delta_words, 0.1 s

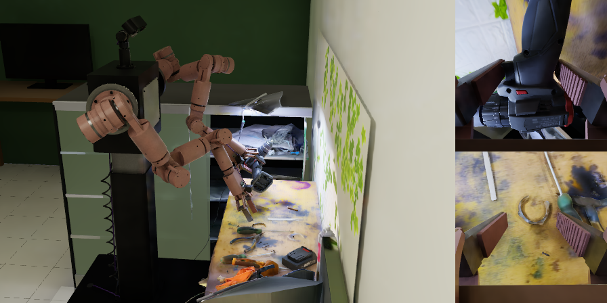R 95 885 1720, 46 88 -13, -28 0 -96, 64. L 128 801 2002, 76 61 21, -65 74 18, 63. Camera 931, 0 34 94, 100 0 0

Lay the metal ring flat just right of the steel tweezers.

R right 7 down 12 near 2 cw 6 close 1 L right 0 tipaway 0 close 22
